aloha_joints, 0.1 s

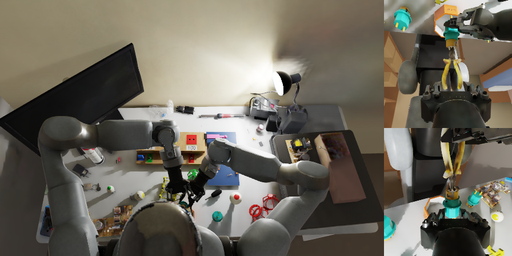R joints -6 47 -66 96 18 30 -66, 216 -32 88, -60 53 -60, 49 83 25, 34. L joints -25 -67 88 -95 126 27 -76, 166 -35 231, -82 -20 -54, 20 -98 6, 55. Camera -20 -39 1305, 44 -3 -90, -2 -100 2
[-0.431, -1.172, 1.536, -1.666, 2.204, 0.471, -1.321, 0.54, -0.109, 0.818, -1.155, 1.668, 0.321, 0.517, -1.159, 0.33]

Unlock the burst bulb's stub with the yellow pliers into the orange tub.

[-0.427, -1.125, 1.546, -1.694, 2.235, 0.469, -1.269, 0.13, -0.111, 0.819, -1.153, 1.671, 0.324, 0.522, -1.156, 0.00]
